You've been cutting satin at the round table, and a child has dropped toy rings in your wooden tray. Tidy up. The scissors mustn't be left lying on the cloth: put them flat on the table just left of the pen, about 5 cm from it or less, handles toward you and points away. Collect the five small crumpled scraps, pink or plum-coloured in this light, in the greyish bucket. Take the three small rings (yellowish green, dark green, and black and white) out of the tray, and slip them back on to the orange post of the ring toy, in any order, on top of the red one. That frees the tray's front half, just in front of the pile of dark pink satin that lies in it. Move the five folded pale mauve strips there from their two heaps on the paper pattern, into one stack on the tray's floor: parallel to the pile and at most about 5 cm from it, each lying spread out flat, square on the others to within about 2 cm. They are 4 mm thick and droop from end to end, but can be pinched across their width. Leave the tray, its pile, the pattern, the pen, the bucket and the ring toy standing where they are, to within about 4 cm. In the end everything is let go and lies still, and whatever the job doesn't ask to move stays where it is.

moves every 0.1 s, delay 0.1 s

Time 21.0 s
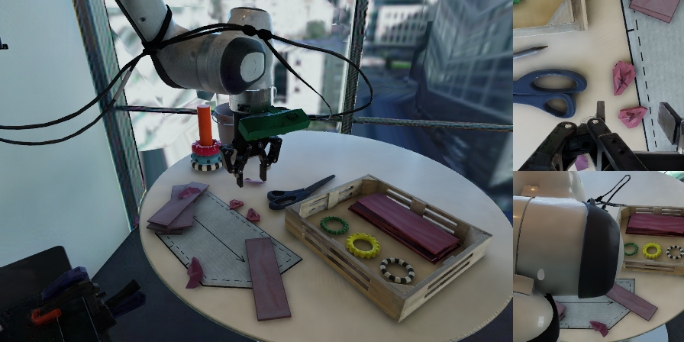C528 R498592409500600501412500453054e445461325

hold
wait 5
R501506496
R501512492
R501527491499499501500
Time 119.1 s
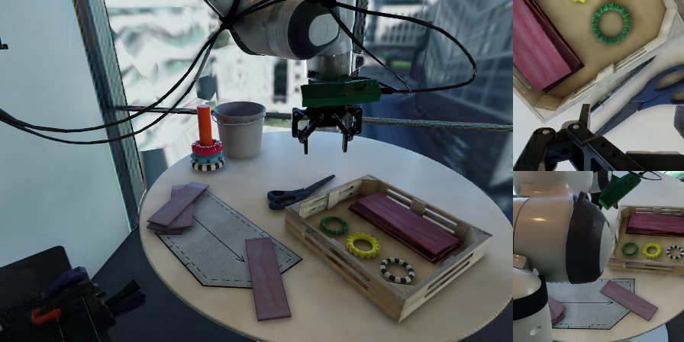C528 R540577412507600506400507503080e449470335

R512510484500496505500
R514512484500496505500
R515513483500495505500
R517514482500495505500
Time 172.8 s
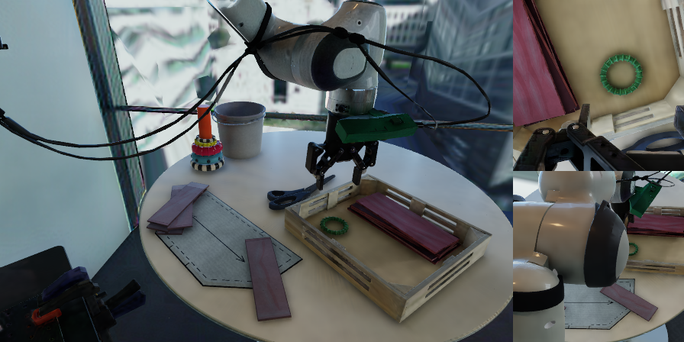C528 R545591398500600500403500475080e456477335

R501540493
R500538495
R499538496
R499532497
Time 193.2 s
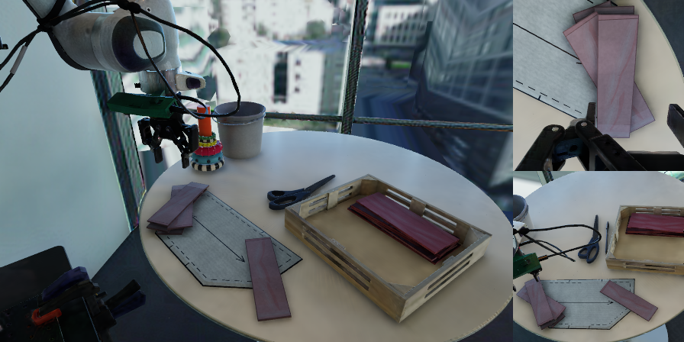C528 R451586416498600498406499533069e413449331

R503498504503501498500
R504497506502501498500
R505496507502501498500
R505496508502501498500
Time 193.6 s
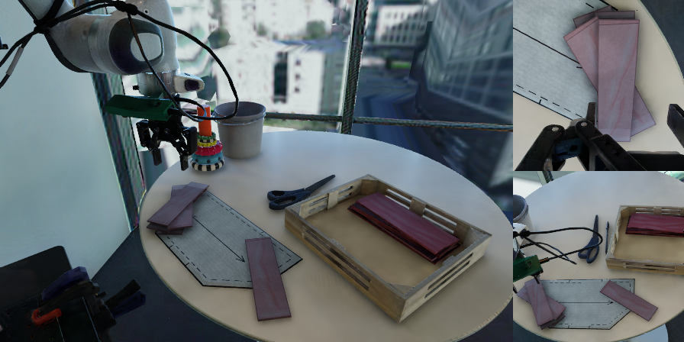C528 R450586415499600498406499533069e413448331

R505496508502501498500
R504497507
R503498506
R502499504
R501500503
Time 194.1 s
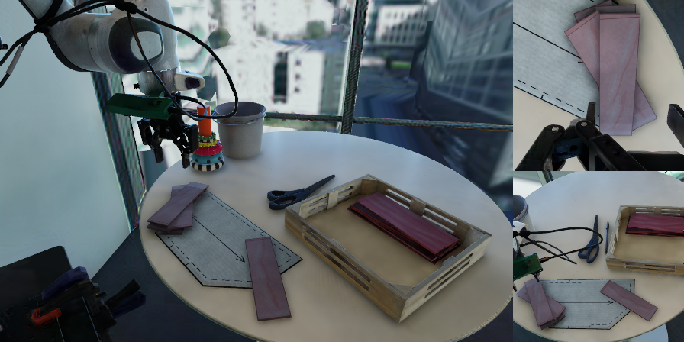C528 R451585417500600500406500534069e413448331

R501500503
R501500502
R501500502
hold
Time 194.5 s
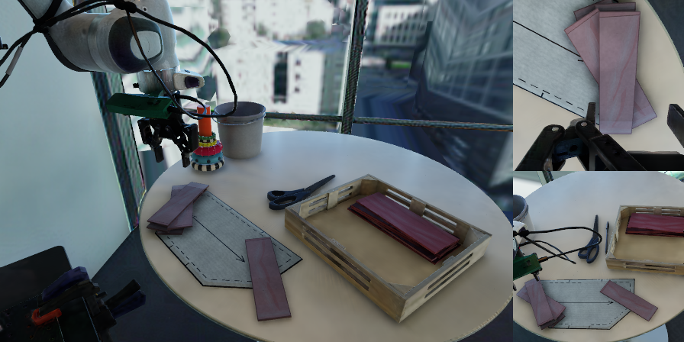C528 R451585417500600500406500534069e413448331

hold
hold
hold
hold
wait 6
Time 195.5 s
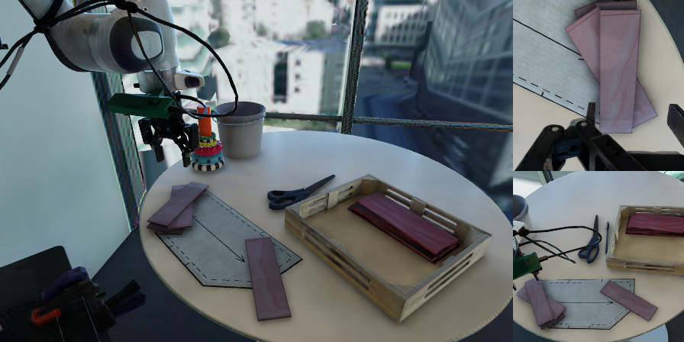C528 R451585417500600500406500534069e413449331

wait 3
R501508498
R502516498
R503530498
R504541499
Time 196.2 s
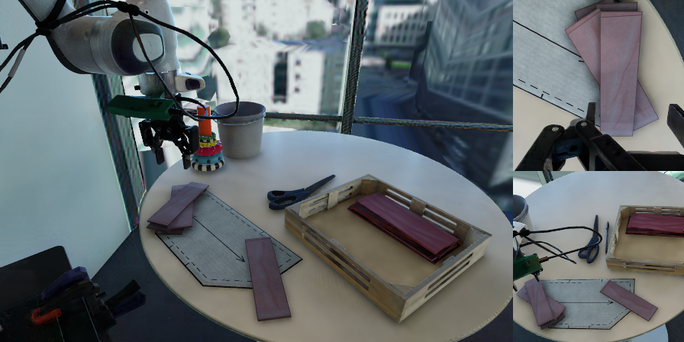C528 R452588416500600498406501534069e414450333

R503539502
R502539503
R501535504
R501530505
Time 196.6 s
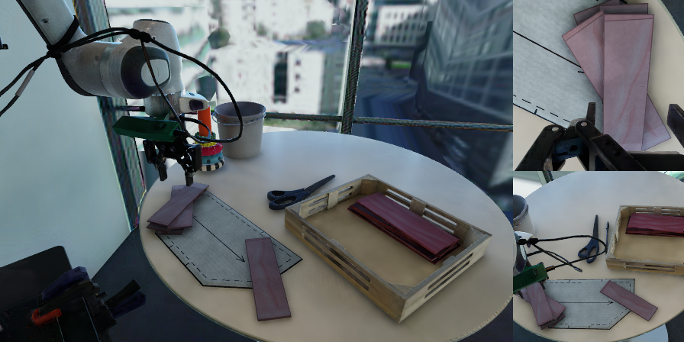C528 R452600415499600497406500534069e419453338

R502525506
R502521506
R502514506
R502511505
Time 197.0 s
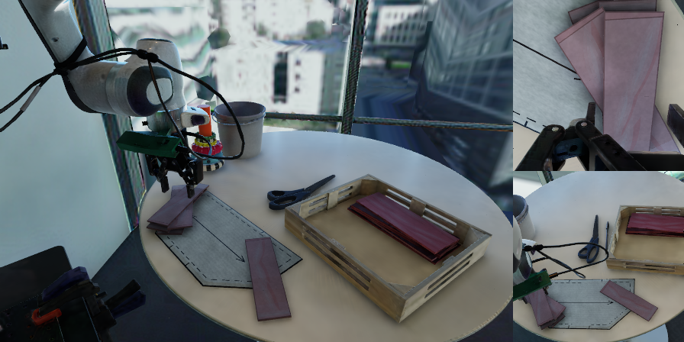C528 R452606415499600497406500534069e421457342

R502509505
R501509505503500500500
R501510504
R501511504
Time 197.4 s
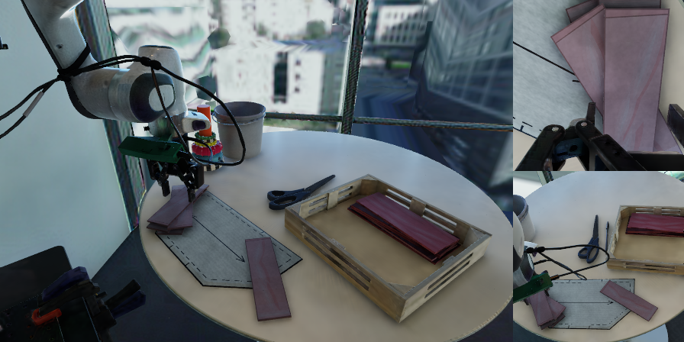C528 R452609416499600497406500534069e423458344

R502510504
R502507504
R502504504503499499500
R502502504503499499500
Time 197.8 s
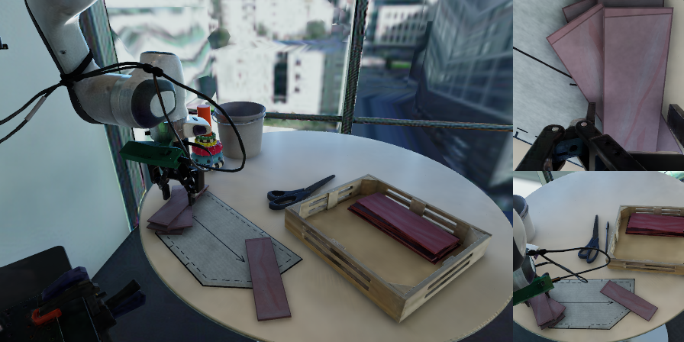C528 R452611416499600497406500534069e424459345

R502501504503499499500
R502500504
R502500504
R501501502
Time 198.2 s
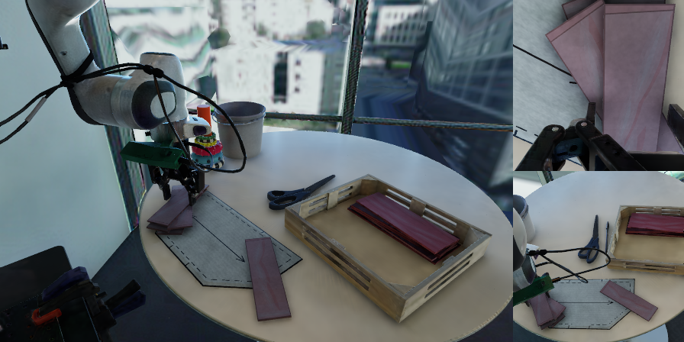C528 R452611417499600499406500534069e424460346

hold
hold
R499500498
R499499498
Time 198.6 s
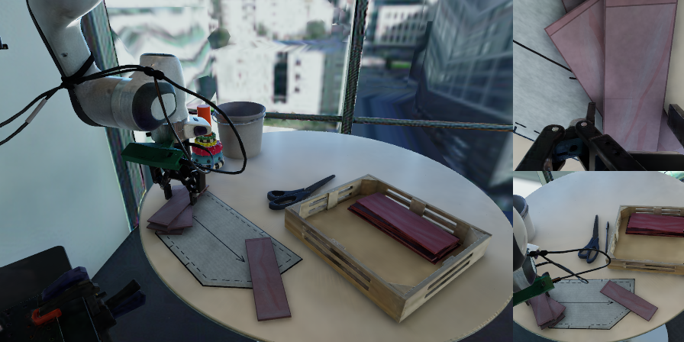C528 R453612417499600500406499534069e424460346

R499499497
R499499497500500500469
R499499498500500500469
R500498498500500500472
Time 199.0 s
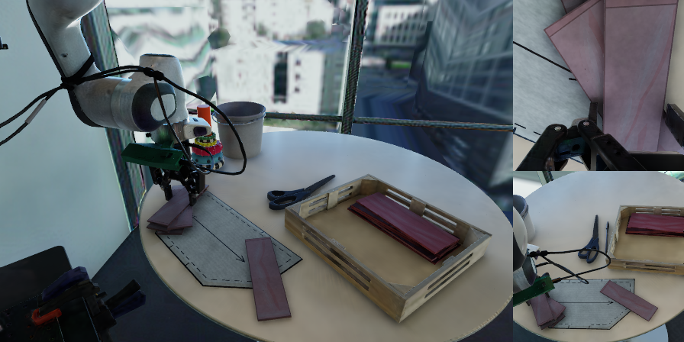C528 R453612417500600500406500534056e424460346

R499500497499500500483
R499500497499500500484
R499500497499500500484
R499500498
R499500498
R499500498
R499500498
R499500498
R499500498
R499500498
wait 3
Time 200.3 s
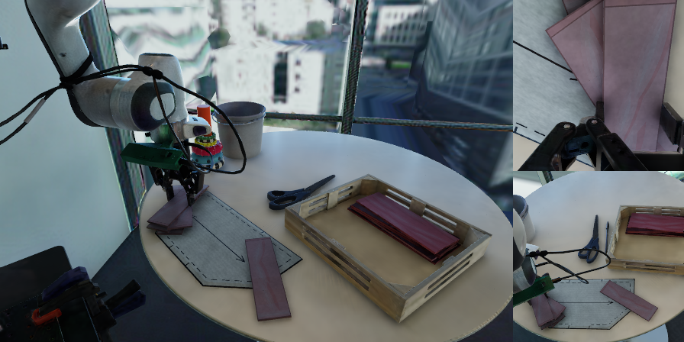C528 R453612417500600500406500533055e423459345

hold
R500490499
R500480500
R500459501
R501439504
R506423503502497500490
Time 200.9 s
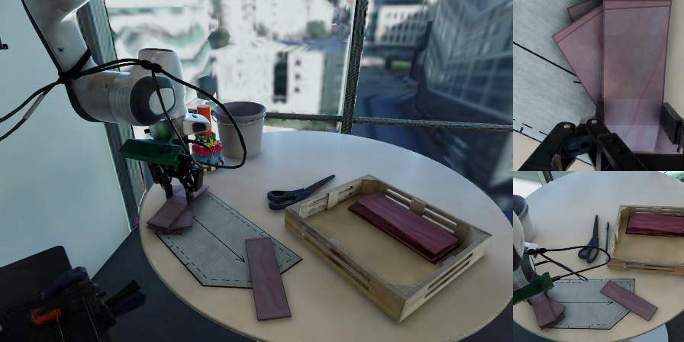C528 R453606416500600497406501533055e421456342

R511415500503494501490
R527419493503490501490
R540427488503487501490
R545445487503487501490
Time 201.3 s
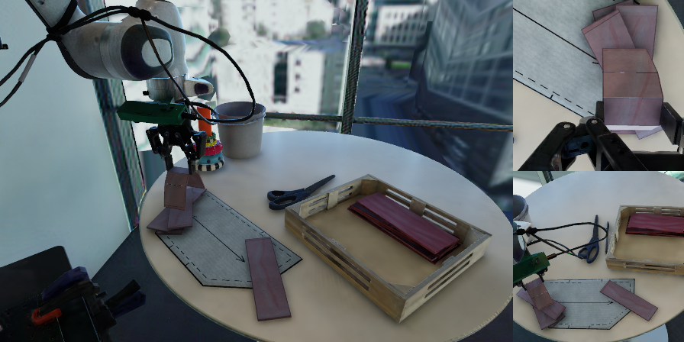C528 R459583413501600497403502526055e415449331

R546460490503487502490
R545471494503488502490
R534481501502491502490
R536484502502491502490
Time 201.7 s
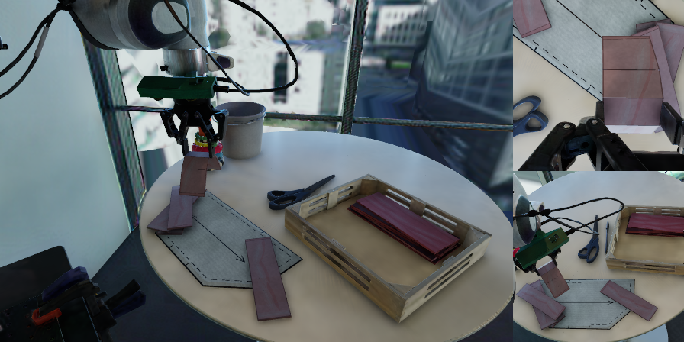C528 R472574407501600498401502514055e413446324

R538484502503491502490
R545484501503490502490
R540487503503492502490
R542490503503492502490
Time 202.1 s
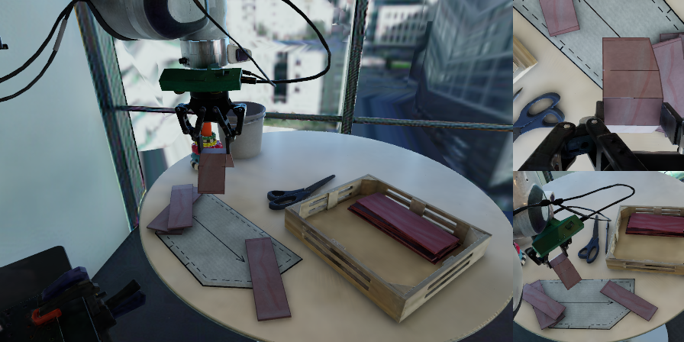C528 R482570403501600497400502506055e415447323

R544492504503491502490
R549493502503490502490
R542494505503492502490
R545495504503491502490
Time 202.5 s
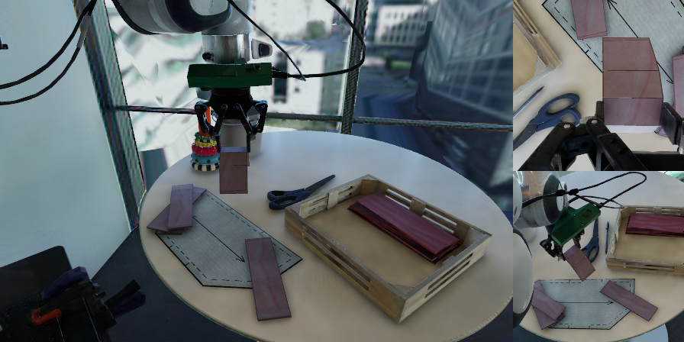C528 R492568399501600497400501497055e418448324

R547495504503491502490
R551495502503490502490
R544496504503492502490
R546498503503491502490
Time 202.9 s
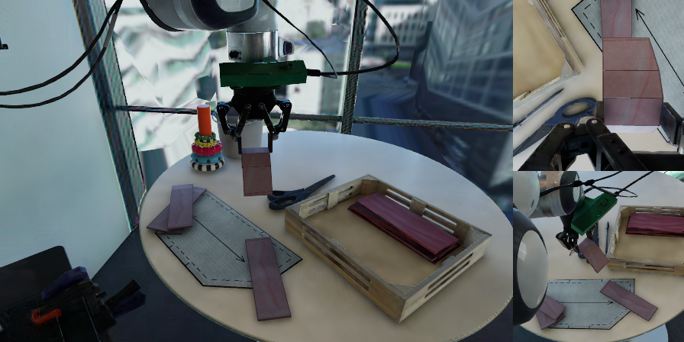C528 R503567396501600497401501489055e423449325

R548499503503491502490
R553499502503490502490
R546499504504492501490
R548500503504491501490
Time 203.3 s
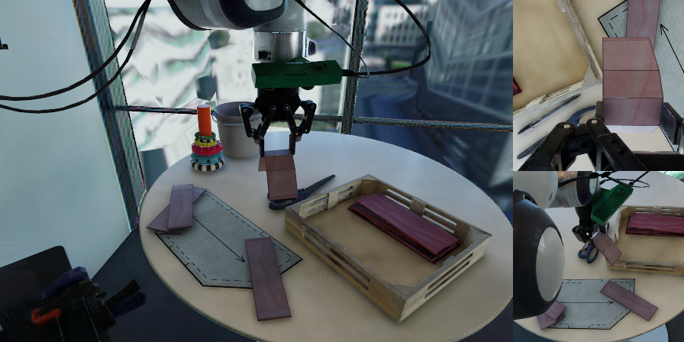C528 R514567392501600497402500480055e428452326

R550501502504490501490
R554502500503489502490
R547501503503492502490
R549504502503492501490
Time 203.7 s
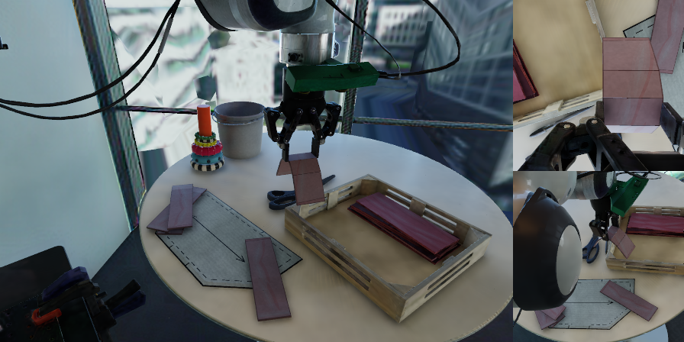C528 R525568389500600497404499471055e434455327

R551507502504491501490
R555509500504490501490
R548508502504492501490
R549512501503491501490
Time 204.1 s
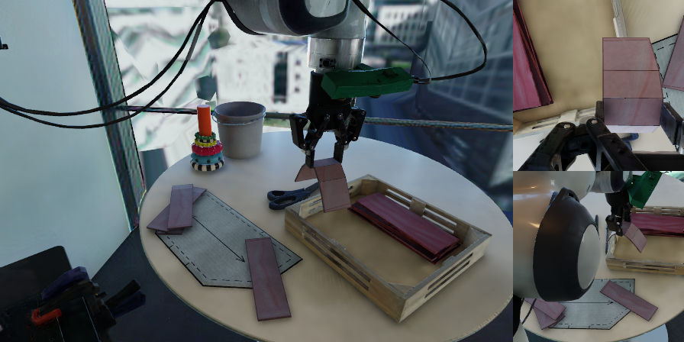C528 R536570386500600497407499464055e441460328

R549515501503490501490
R553518500503489500490
R546515502503492500490
R544522501503492500490
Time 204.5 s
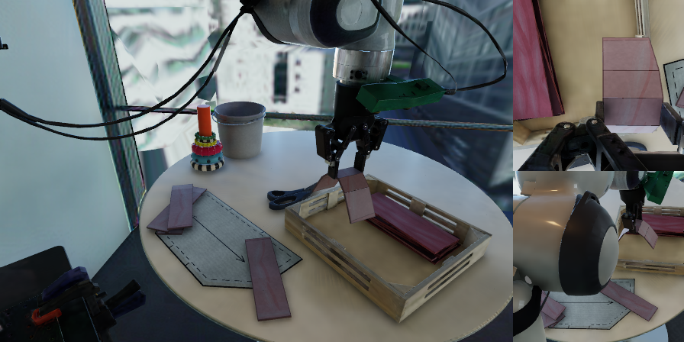C528 R546574383499600497410498456055e449466329

R542528501503491500490
R543534500503490500490
R538528502503492499490
R532534504503494499490
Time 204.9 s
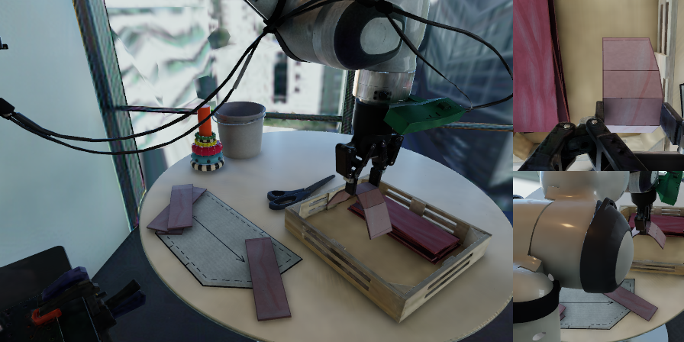C528 R553583381498600497414497449055e455473330

R527538506503495498490
R525539508504495498490
R523544509504496497490
R522544509504498497490
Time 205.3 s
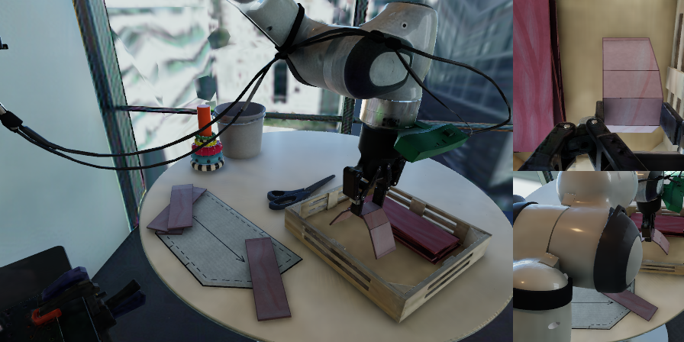C528 R555594380497600496416495445055e460480331

R521538509504499497490
R520533509504499497490
R520528509505499496490
R520523509505499496490
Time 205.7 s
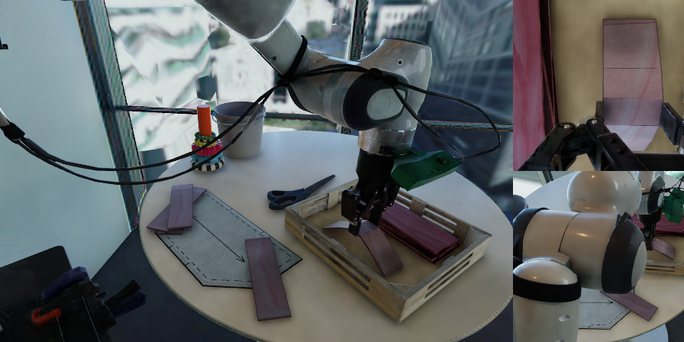C528 R556605380496600496417494445055e463486333

R520520509505499496490
R519513508504500496490
R519511508504500496490
R519510508504500497490
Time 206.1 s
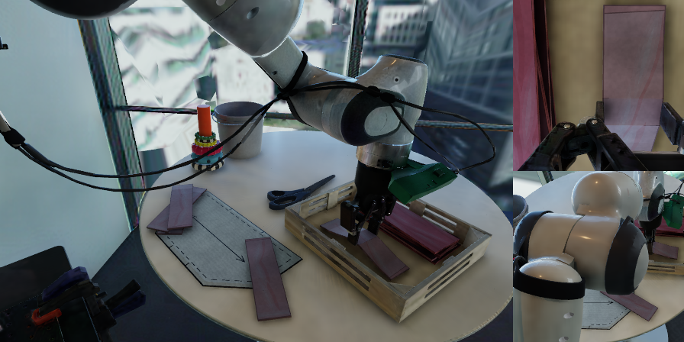C528 R556609380497600496417495444055e464489333

R519511508504500497490
R518512508504500497490
R518513508504500496490
R518512508504500496490
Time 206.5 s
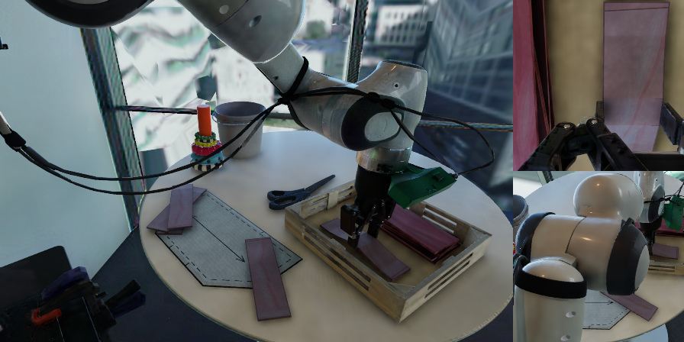C528 R556612380496600496417495444055e465490333

R518509508504500496490
R518505508504500496490
R518503508504500496490
R518502508504500497490
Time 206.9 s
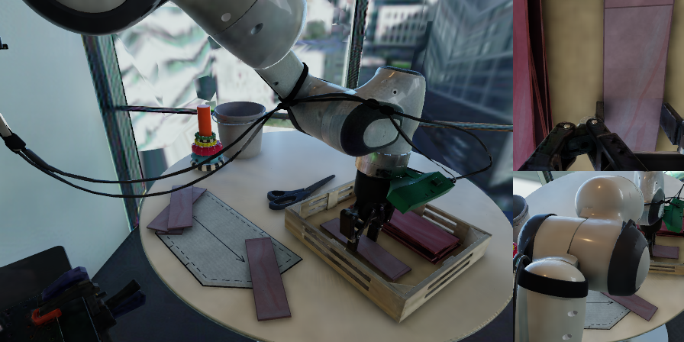C528 R557613381497600496417496444055e465492334

R514503507504500498490
R510503505503500499490
R505503504
R501501503
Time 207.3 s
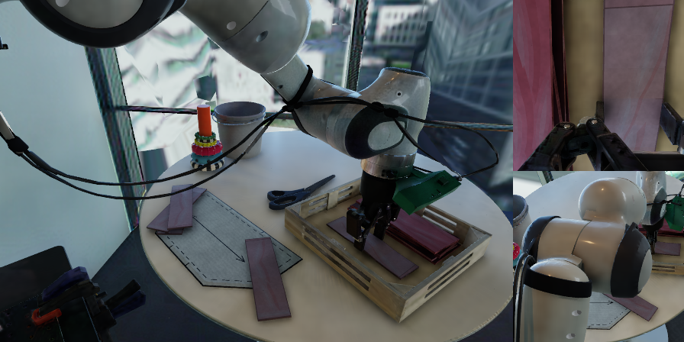C528 R561614382500600499417499444055e466494333

R499500502
R498498502
R497498501
R497499500
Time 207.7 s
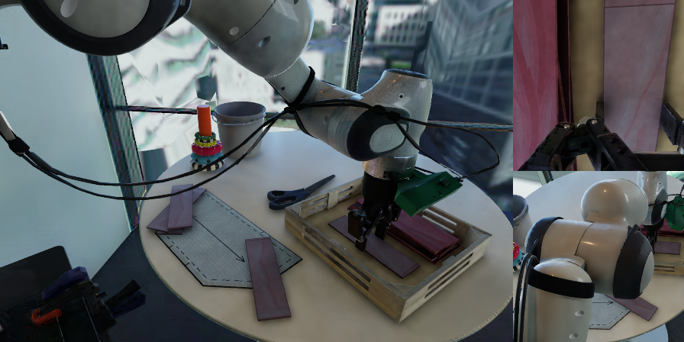C528 R561614383500600500417500444055e467495333

R498499499
R498499498
R498499498
R498499498
R498499498
R498499498
R498499499
R498499499
R498499499
R498499499
R498499499
R498499499
R498499499
R498499499500500500515
R498499499500500500515
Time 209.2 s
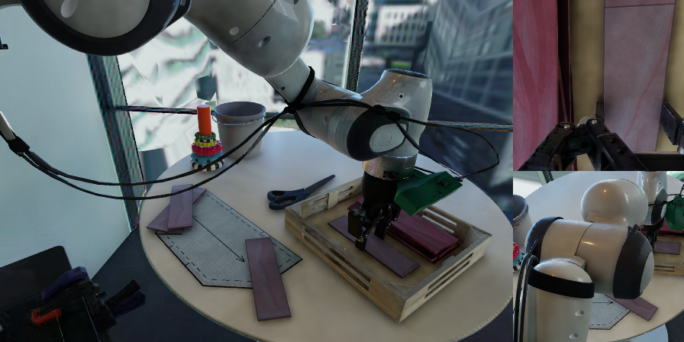C528 R561614383500600500417500444055e467494333

R498499499500500500515
R499499499500500500506
hold
hold
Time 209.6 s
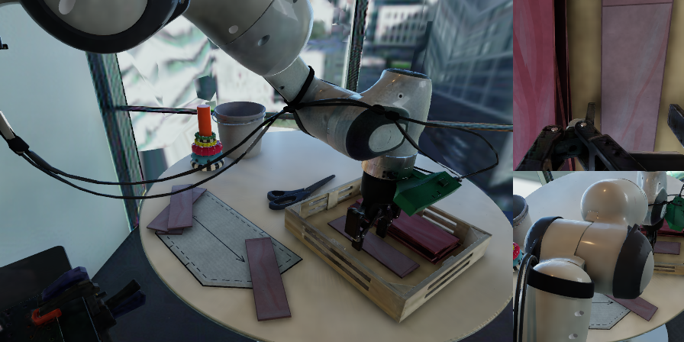C528 R560614383499600500417499444070e466494333

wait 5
R500490501
R500480501
R495462502
R487448503500502500500
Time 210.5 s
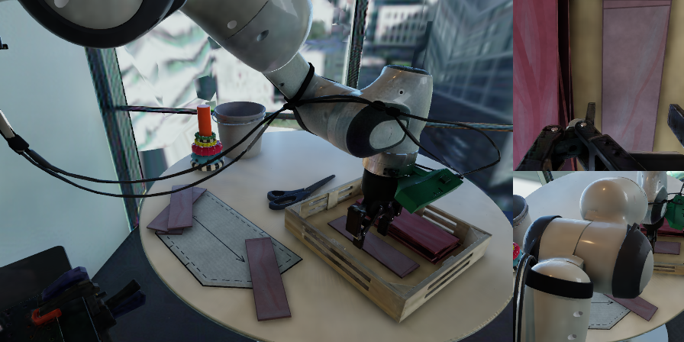C528 R561610383500600500417501444070e465491333

R467444508499504501500
R449445514499506502500
R439458516499508502500
R436470516499508502500
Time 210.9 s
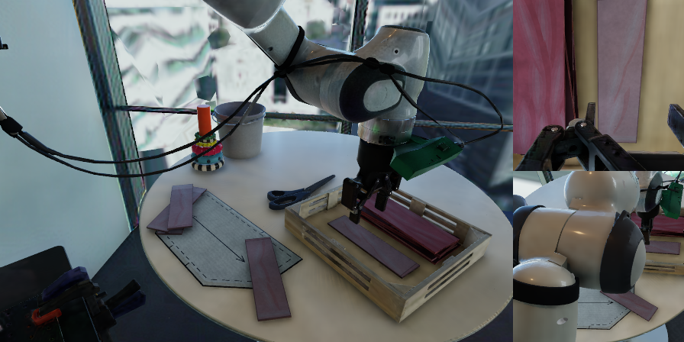C528 R554595386501600501416501446070e459480332

R439479514499508501500
R455488509499507500500
R459491510500507499500
R459492511500507499500
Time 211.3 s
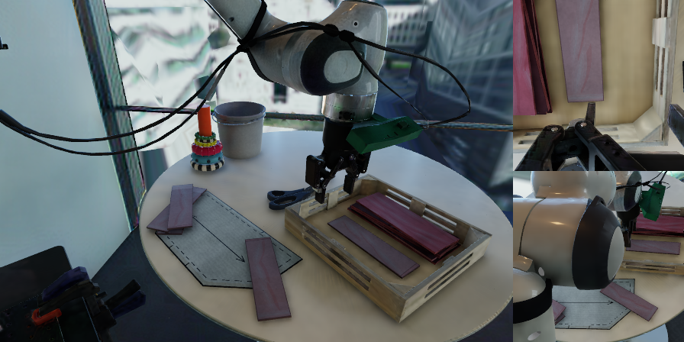C528 R538589389498600499413498450070e450469332

R456492515500508499500
R464492514500507498500
R463492516501507498500
R461492516501507498500
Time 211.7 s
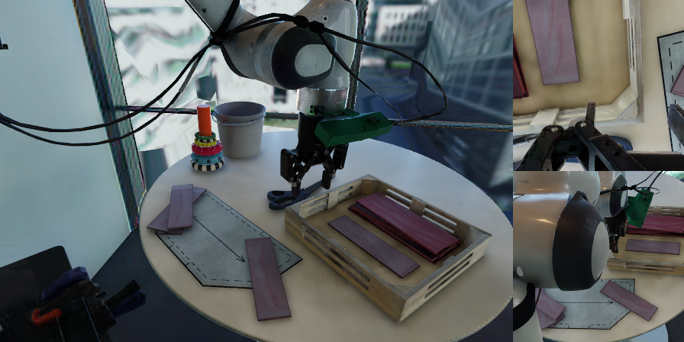C528 R527588392498600499411498454070e444463332

R457493517501508498500
R465494515501507498500
R463494516501506498500
R462494517501507498500
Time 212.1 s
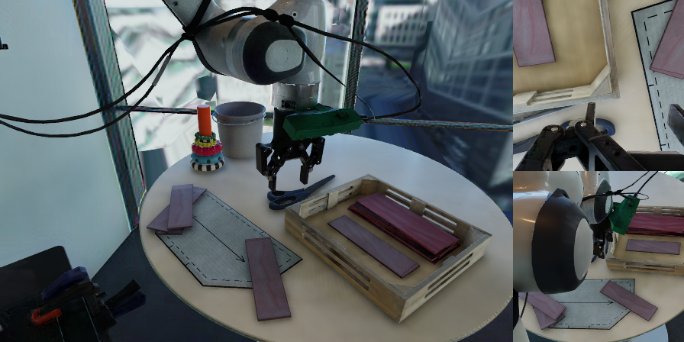C528 R515587395498600499409498458070e438459331

R458495519501507498500
R466495517501506498500
R464495518501506498500
R463495518501507498500
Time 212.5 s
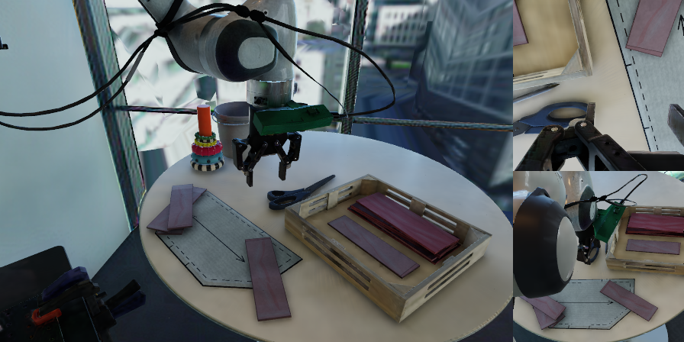C528 R504586399498600499408497461070e432456331

R458496520501508498500
R466496517501507498500
R464496518501506498500
R463496519501507498500
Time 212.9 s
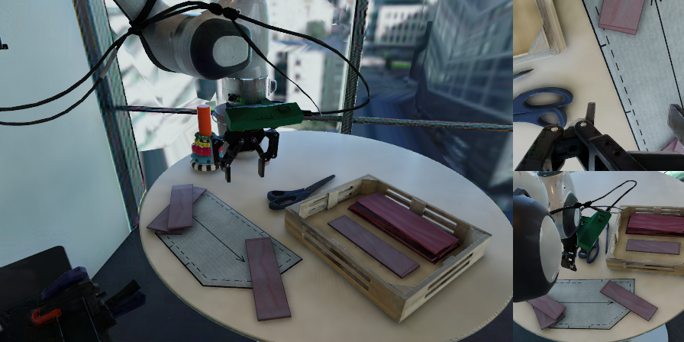C528 R492586402498600498406497466070e427453331

R459496521501507498500
R467497518502506498500
R465497519502506497500
R464497519502507498500
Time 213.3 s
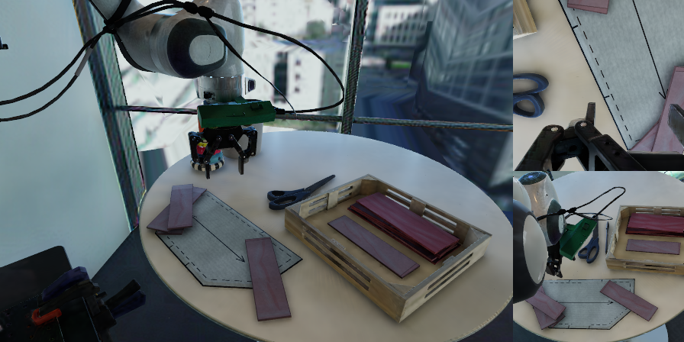C528 R481586406498600499405497469070e423451330

R460497520501507498500
R456497522501507498500
R457497522501507498500
R465497520502506498500
